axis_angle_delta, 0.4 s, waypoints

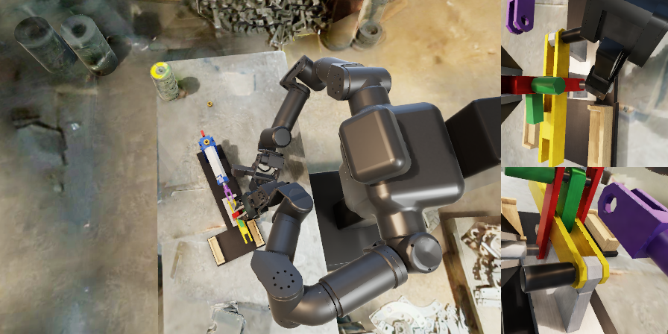R 337 2 54, 42 71 -57, 18 -68 -71, 18. L 376 27 161, 51 9 -86, -29 96 -7, 18. Camera 364 209 1220, -4 -31 -95, -99 12 0

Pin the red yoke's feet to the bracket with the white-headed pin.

right position: 0.5 0.1 -0.1; rotation: -0.18 0.67 0.72 0.8; gripper: 1.4
left position: 0.0 0.0 0.0; gripper: 1.6
